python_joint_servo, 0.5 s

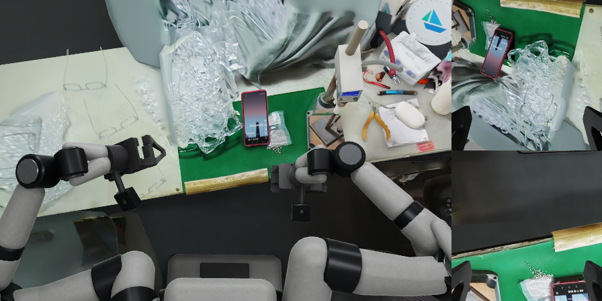R joints -21 82 -21 -140 -21 -47 -83, 301 -188 180, -4 0 -100, 4 100 0, 89. L joints 35 87 80 -136 28 -49 -76, 326 172 342, 29 -48 -83, -13 84 -53, 89. Camera 30 -16 1252, 33 1 -94, 0 -100 -1
right.servo_j([-0.359, 1.434, -0.371, -2.451, -0.373, -0.820, -1.457])
right.gripper.move(0.089)
left.servo_j([0.617, 1.521, 1.401, -2.371, 0.488, -0.848, -1.330])
left.gripper.move(0.089)

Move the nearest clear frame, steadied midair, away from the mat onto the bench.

left.servo_j([0.416, 1.606, 0.948, -2.375, 0.539, -0.589, -1.131])
